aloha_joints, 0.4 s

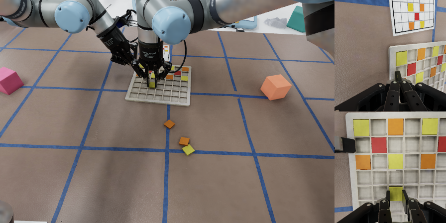R joints 116 -49 83 -125 -90 31, 576 59 21, 0 -1 -100, -8 -100 1, 25. L joints -87 -130 -89 -54 58 8, 670 129 20, -4 -54 -84, -7 -83 55, 0. Camera 14 7 500, 67 -1 -75, 3 -100 3
[-1.525, -2.273, -1.560, -0.939, 1.005, 0.148, 0.00, 2.026, -0.862, 1.447, -2.176, -1.578, 0.539, 0.28]

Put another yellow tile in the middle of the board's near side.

[-1.525, -2.275, -1.560, -0.943, 1.007, 0.148, 0.00, 2.026, -0.862, 1.447, -2.176, -1.578, 0.539, 0.45]
